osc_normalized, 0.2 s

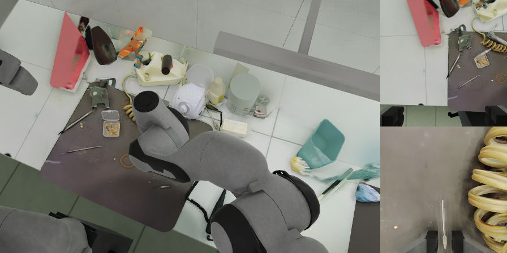R 415 224 14, -1 0 -100, 99 12 -1, 14. L 308 553 337, 4 0 -100, 3 -100 0, 78. Camera 112 -33 1105, 33 14 -93, 39 -92 0

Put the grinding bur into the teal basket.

[0.002, 0.004, -0.001, 0.005, -0.004, -0.005, 0.73, 0.000, 0.000, 0.000, 0.000, 0.000, 0.000, -1.00]
